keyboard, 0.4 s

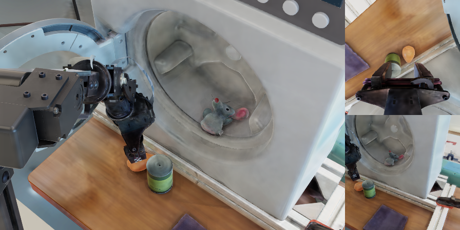R -62 577 408, 11 99 10, -31 -6 95, 43. Camera 684, 0 78 63, 100 0 0

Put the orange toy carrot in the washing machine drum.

> a4 f22 w5 e4 j1
